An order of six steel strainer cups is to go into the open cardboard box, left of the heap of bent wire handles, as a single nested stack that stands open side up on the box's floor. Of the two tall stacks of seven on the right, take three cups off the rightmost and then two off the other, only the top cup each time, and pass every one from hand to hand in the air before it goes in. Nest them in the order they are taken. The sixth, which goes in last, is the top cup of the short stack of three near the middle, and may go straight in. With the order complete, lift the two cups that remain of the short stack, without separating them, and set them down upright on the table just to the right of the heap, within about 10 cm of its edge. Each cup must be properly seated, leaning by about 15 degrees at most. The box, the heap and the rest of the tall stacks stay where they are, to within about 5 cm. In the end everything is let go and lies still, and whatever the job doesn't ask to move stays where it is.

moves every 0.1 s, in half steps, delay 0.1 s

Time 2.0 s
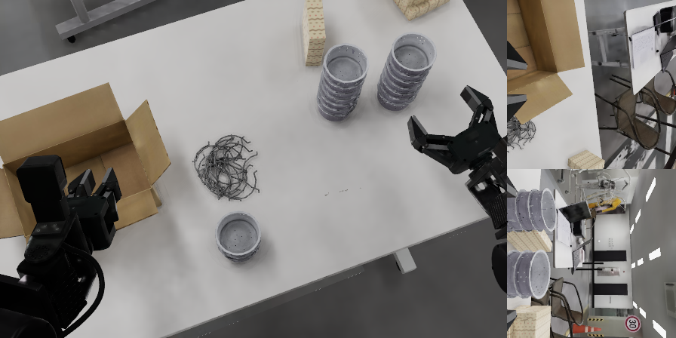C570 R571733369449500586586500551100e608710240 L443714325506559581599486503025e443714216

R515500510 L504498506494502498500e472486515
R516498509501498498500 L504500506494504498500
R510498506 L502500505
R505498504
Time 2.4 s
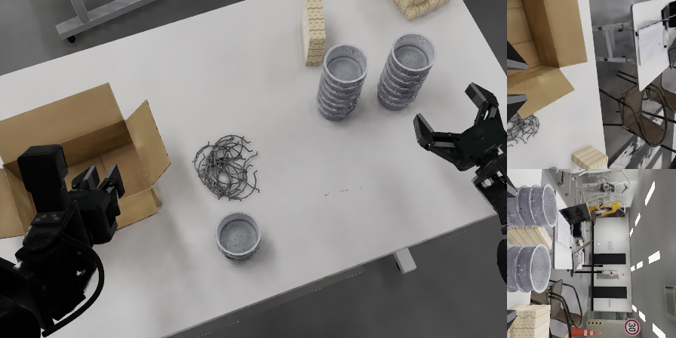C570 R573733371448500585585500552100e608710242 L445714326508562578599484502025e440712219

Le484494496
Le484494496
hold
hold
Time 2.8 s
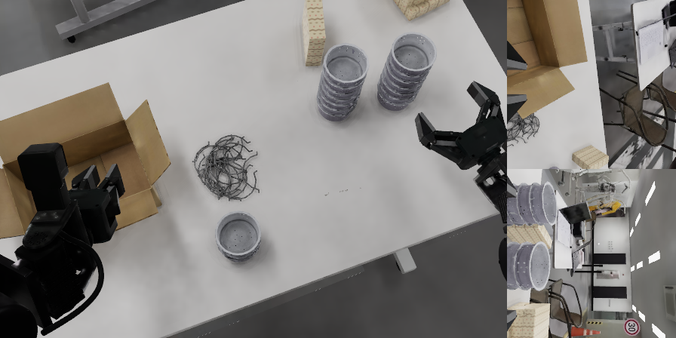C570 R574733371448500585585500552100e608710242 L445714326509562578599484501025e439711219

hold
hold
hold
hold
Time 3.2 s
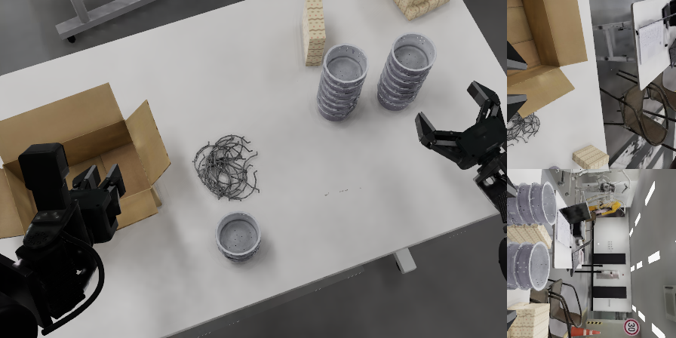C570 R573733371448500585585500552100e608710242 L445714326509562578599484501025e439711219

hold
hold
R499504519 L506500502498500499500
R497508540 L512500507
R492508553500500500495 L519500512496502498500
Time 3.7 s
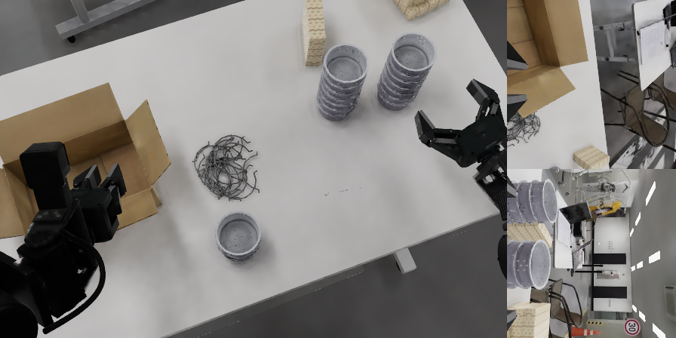C570 R574734373448500585585500552100e607710245 L445714327509562578599484502025e439711220

R490508556500502500495 L521502513494502500500e488488519
R482504555502502501494 L522502515494502498500e484486517
R474500554 L517504516494502498500
R470498553 L520502515496504498500
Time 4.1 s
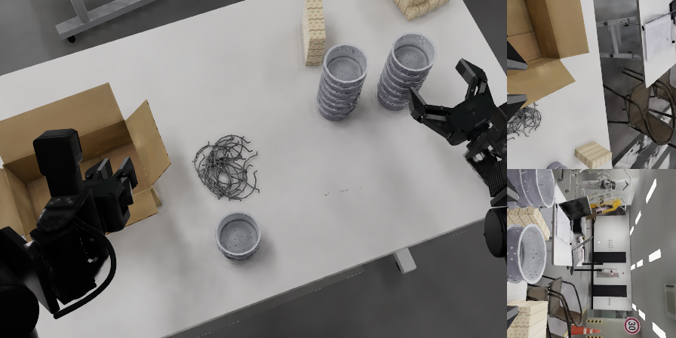C570 R571736384448500586586499552094e601709256 L449714329510565575599483501025e438709224

R468496552 L523500513496504498500
R471496544 L523502513494502500500e485486516
R476496538 L524500514494502498500e477482514
R487498521500500500472 L516506513496502500500
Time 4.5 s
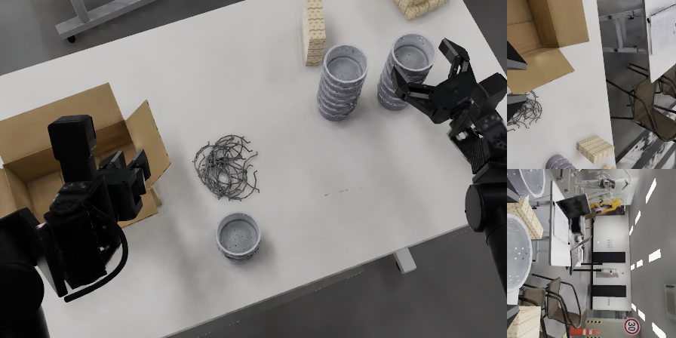C570 R565736393448499586586499552093e594707266 L454714332512567573598482500025e438708229

R495498507500498500472 L520504515496504498500
R498478499498498499480 L522502515494502498500
R498454499498500499491 L523500513494502498500e479480515
R479444487502500501491 L524500514496504498500e466476510
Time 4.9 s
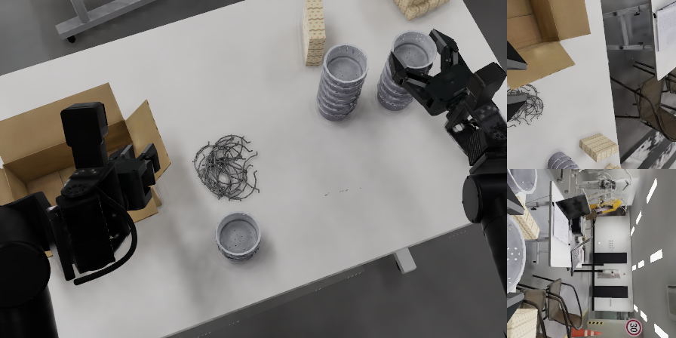C570 R564732395448500585585500552075e594707267 L458715335515570570598480499025e438706232

R460454475502500501491 L514506512495502502500
R470476479 L514502508
R464488477500496500490 L516500509496502498500e479482509
R454492470498494499490 L519502512e472476510
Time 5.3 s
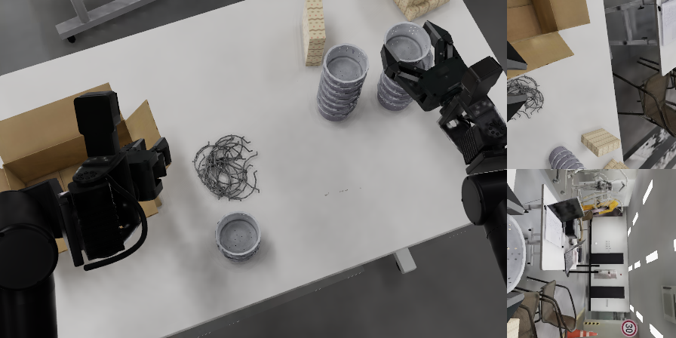C570 R558724392448499585585500552075e597709261 L461715337516571568598480498025e434702235

R439492464498488499490 L516504513495502502500
R437498464499484497490 L523504513494504500500
R436502466500484500490 L522500515494504498500
R436504466500486500490 L523500513e484478517
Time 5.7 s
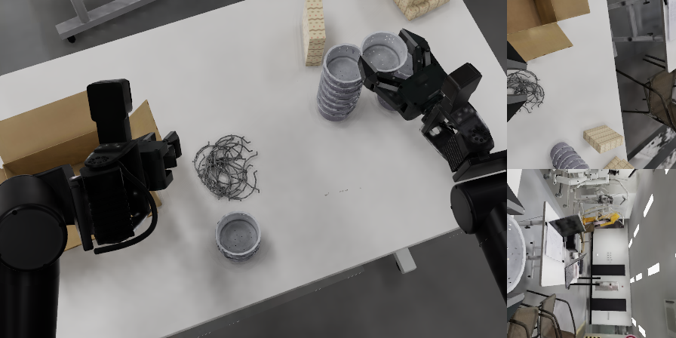C570 R546722386441499581581500559075e598710258 L465715340517574565598479498025e432699238

R437504464500486500490 L523500513496502498500e481474516
R437502464498484499490 L519504512496504500500
R436504466498484499490 L521504513494504500500
R436502466500486500490 L523502513
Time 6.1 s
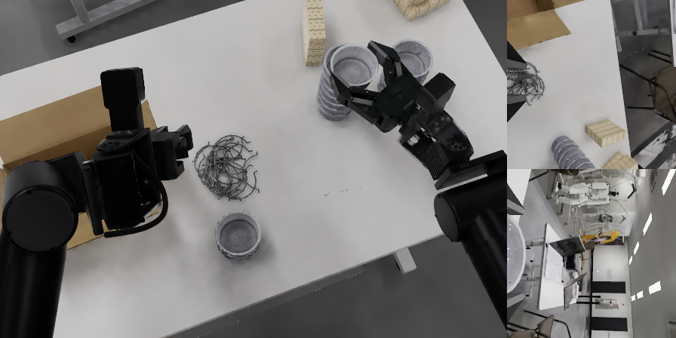C570 R534722379433499574574500567075e596711257 L469716343519576563597478497025e430695242

R436502466500486500490 L524500514496502498500
R436502466500486500490 L522500515494502498500e498478521
R436502466500486500490 L522500515494502498500e494474521
R436500466500484500490 L517502516496502500500
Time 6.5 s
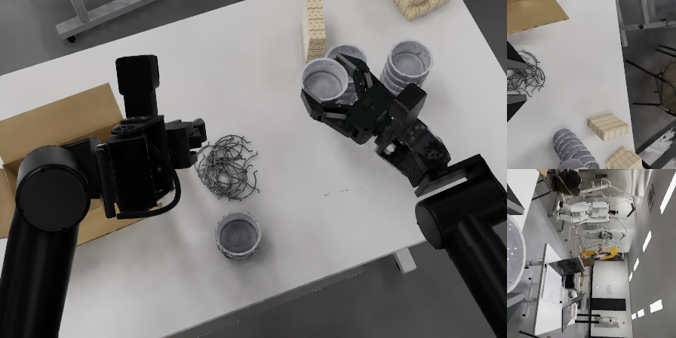C570 R521723373426499567567499574075e594712256 L474716346521578559597476496025e432692246

R438498466500484500490 L521502513496504498500
R437498468500486500490 L523500513496504498500
R436498467500486500490e494498510 L521502513496502500500
R436498467500486500490e495496513 L523502513494502500500
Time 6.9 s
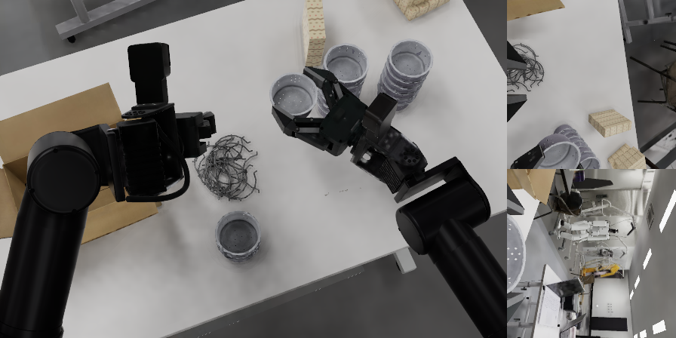C570 R508723366419499559559500581075e592712257 L478716349523579557597475496025e433689250

R463498481501492498490 L514500508e495482513
R468498483500492500490 L512498507e492480510
R463498481500490500490 L510502508497502501500
R461500480500492500490 L514502508
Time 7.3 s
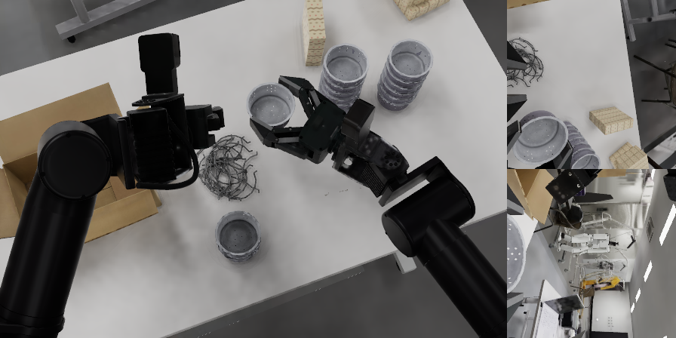C570 R499723361415499553553500585075e591712258 L481717351523581554597475496025e434685253

R479500489 L509500506
R482502491500496500490e504494510 L507502503
R480500490500494500490e506494513 L509502504498502499500
R480500490 L509500504e495484507
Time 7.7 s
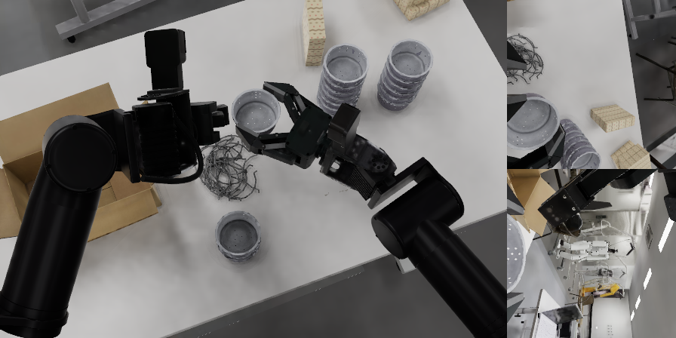C570 R494723358413499550550500587075e589712259 L482717352524581553597474495025e435684255

R483500493 L507498505e491484505
R485500494500496500490 L503500503
R486500492 L506500502
R487500495 L506500502498500499500
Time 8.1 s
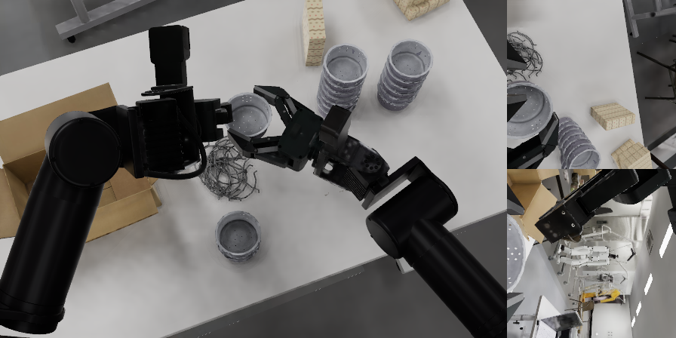C570 R491723357412499547547500588075e589711260 L483717353525581553597474495025e434682256

R486498492500496500490e504496510 L507500503
R491498494e507494509 L506500502
Le493492501
Le491492501
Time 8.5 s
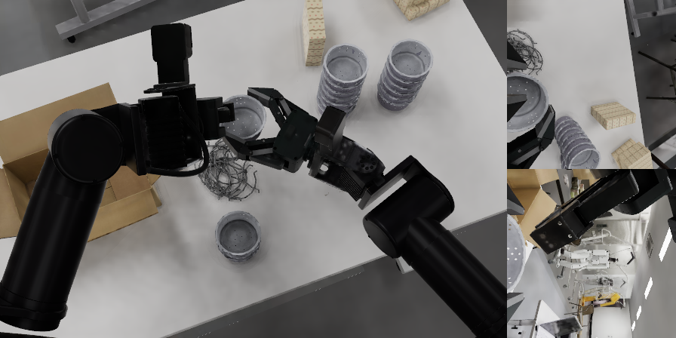C570 R489723356411499545545500589075e589711262 L484717353525582552596474495025e435682257

hold
hold
hold
L499520502
L496540505
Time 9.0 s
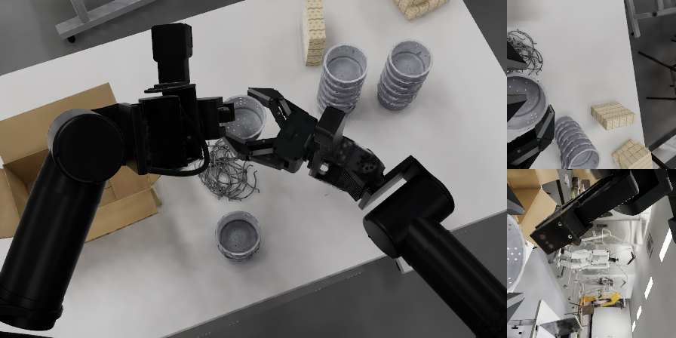C570 R489723356411499546546500589075e589711262 L484717353525581552596474495025e434681257

L497550507
L502546512
L505526509498500499475
L502510501498500499475
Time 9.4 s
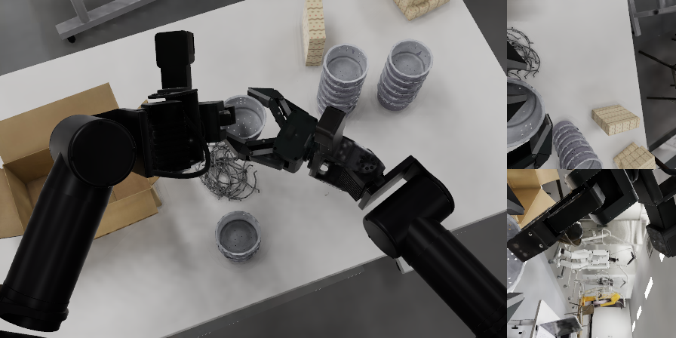C570 R489723356411499546546500589075e589711262 L484725355525581552596474494020e435682257

L497502501500500500486
L496502500499500502494
L496502500499500502494
L496502500499498502494
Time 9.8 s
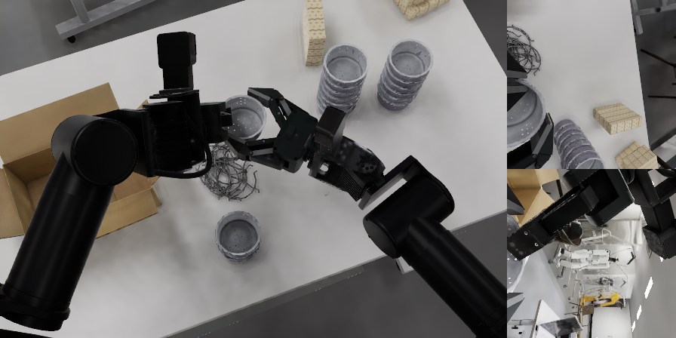C570 R489723356411499546546500589075e589711262 L485725355526582552596473494007e436682257

R503500499500500500521 L496502500
R504500500500502500521 L496502500
R527500487500500500516 L487502499
R547504474500500500505e552496478 L479500498e479490494
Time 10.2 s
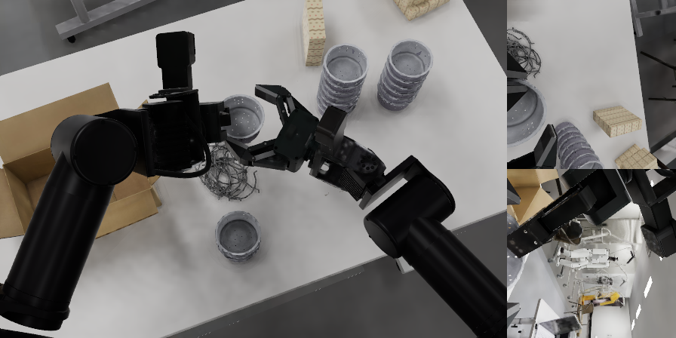C570 R490722356411499546546499589093e591711261 L484726355525582552596474495007e435681257

R564510476 L469500496e473488491
R563512478 L467496495
R567514490498508499500 L470496494
R569516500498514499500 L470496494
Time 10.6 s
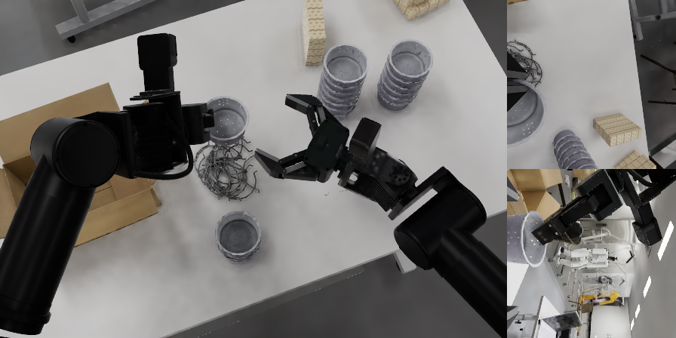C570 R502723352412499547547499588095e600709257 L477726355525582552596474495007e431680255

R568520504498514499500 L469496496
R567520510500514500500 L467494497
R566520512500514500500 L467494497
R570524513498514499500 L467494497
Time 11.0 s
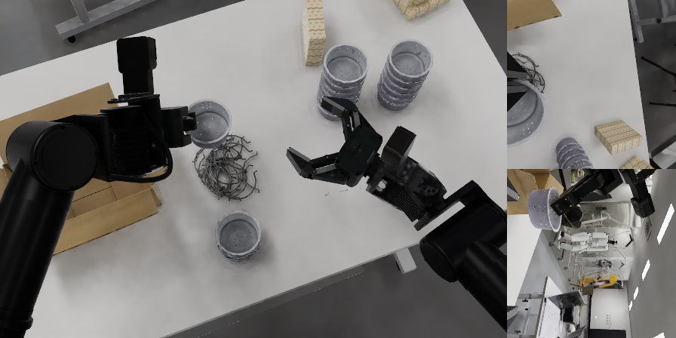C570 R516726354417498556556499583095e606709252 L471726354525582551596474495007e427679253

R571524511498514499500 L469494496
R570522513498516499500 L467494495
R568522514498516499500 L467494497
R568522514498514499500 L467494497
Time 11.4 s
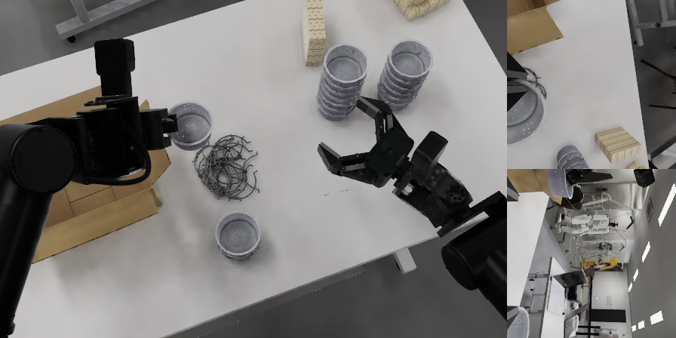C570 R530729357423499564564500577095e610708248 L463726353525582551596474495007e424678251

R569524517498516499500 L467494497
R568522519499516497500 L465496496
R565522520498514499500 L465496496
R566520524500514500500e494504493 L465496496
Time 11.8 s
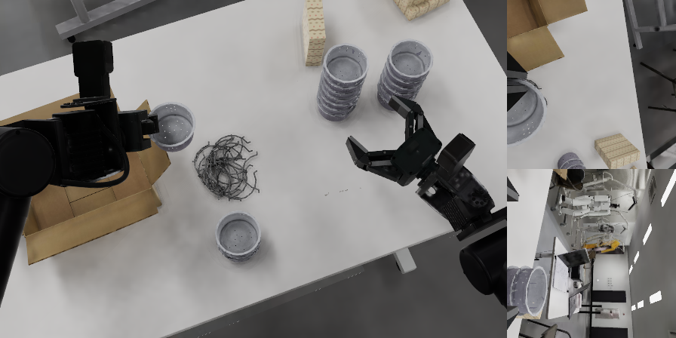C570 R543732361431499572572500569095e611708246 L457726352525582552596474495007e420676250

R565522526500512500500e490506498 L465496496
R562520527498512499500 L465498496
R561516536498514499500 L467498495
R559514537500514500500 L467500495
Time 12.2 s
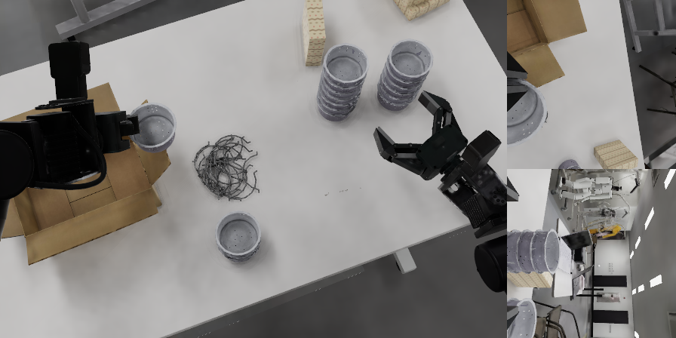C570 R556737367438500578578500562095e610708246 L449725351525582552596474495007e418674248

R534510522500508500500 L480500496
R528508520500506500500 L482500497
R533508524502508501500 L482498497
R535508525499510502500 L477498497
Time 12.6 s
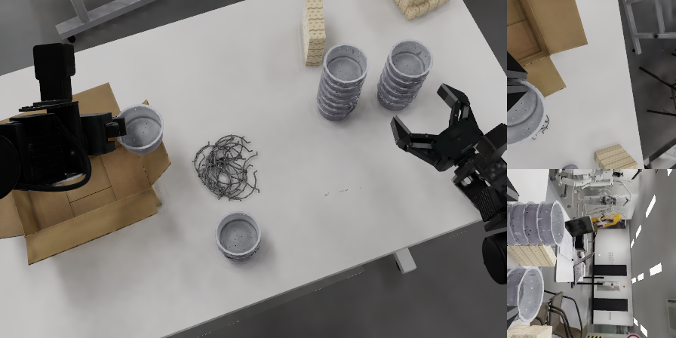C570 R565739372443500582582499557095e609708249 L444725351525582552596474495007e416673247

R518506514 L488500497
R514504512500504500500 L493500497
R517506511 L493500497
R517504511500504500500 L490500498
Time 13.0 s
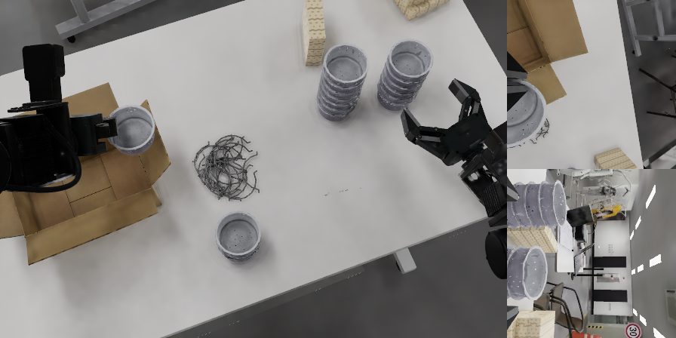C570 R570740375446500584584500554095e607708251 L441725350525582552596474495007e415672246

R513504510 L492500499
R510504508 L494500500
R511504509500504500500 L494500498
R513504510 L493500497
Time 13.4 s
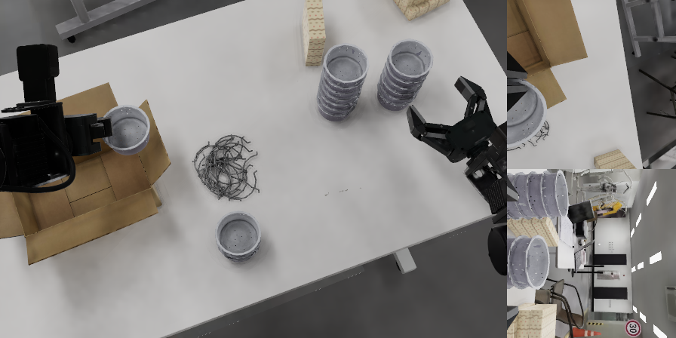C570 R572741377448500585585499552095e607708253 L440725350525582552596474495007e414672246

R510504508 L494500498
R504502506
hold
hold
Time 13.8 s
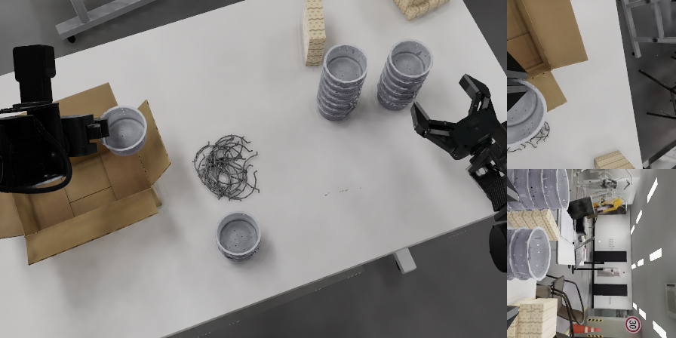C570 R574741378449500586586499551095e606708255 L439725350525582552596474495007e414671245

hold
R490500515 L476498497
R480500533 L450498490
R471498544 L433508490
R472496549 L439520490
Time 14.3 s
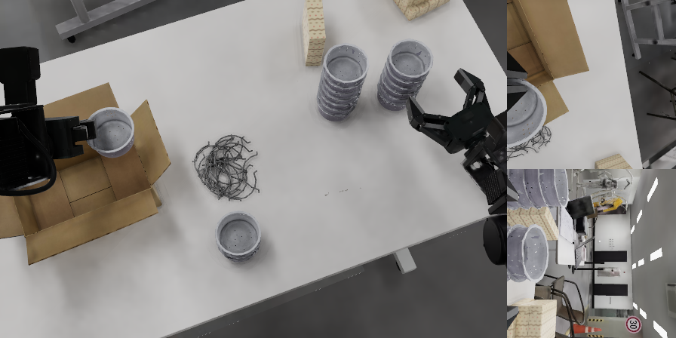C570 R572741382449500586586499551095e602708259 L432725349525582552596474495007e412670244

R471496551500502500495 L457542493
R471496551502502501495 L472558495
R474498543502500501495 L490572494
R479500537 L498576495
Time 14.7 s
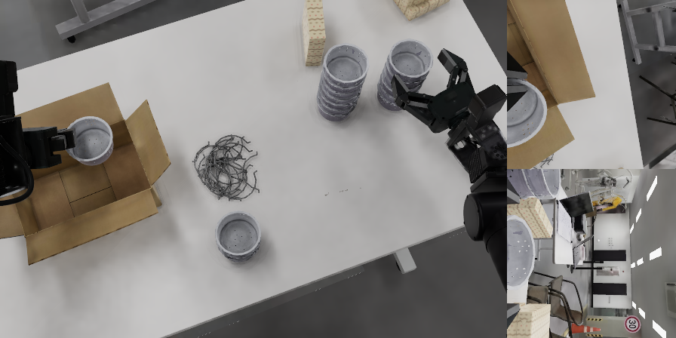C570 R566741392449499586586499551091e594705269 L424733348525582552596474495007e411671242

R489498521500500500475 L506574496
R494498509500500500475 L504574495
R500480500498500499483 L502574496
R498462499498500499490 L503576497
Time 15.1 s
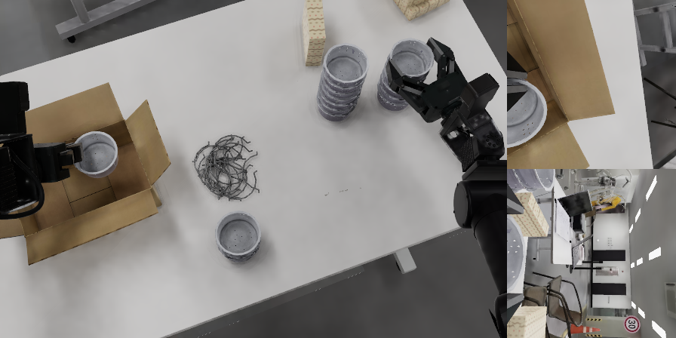C570 R564740396450499587587500550077e590703275 L423747348525582552596474495007e414675243

R491448490503498499490 L506576496
R481448484500498500489 L504574495
R470446479 L504560495
R463446474 L502548494e525524508
